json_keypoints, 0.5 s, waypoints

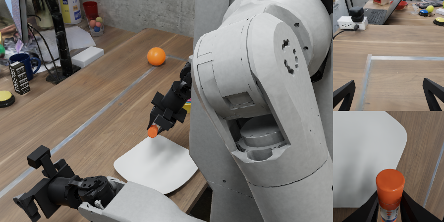R 341 -112 117, 44 26 -86, 85 20 49, 27. L 451 243 147, 94 -1 -35, 0 -100 2, 89. Camera -124 648 801, 40 -72 -57, -87 -49 0
{"right": {"points": [288.5, -142.6, 220.0, 321.6, -116.6, 105.2, 361.1, -107.2, 128.2]}, "left": {"points": [338.7, 243.4, 188.2, 451.3, 188.1, 148.0, 451.2, 297.2, 145.4]}}

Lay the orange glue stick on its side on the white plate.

{"right": {"points": [268.7, -75.5, 203.9, 291.9, -91.1, 86.1, 312.5, -66.6, 91.3]}, "left": {"points": [337.7, 245.2, 186.2, 450.4, 189.8, 146.0, 450.2, 299.0, 143.4]}}
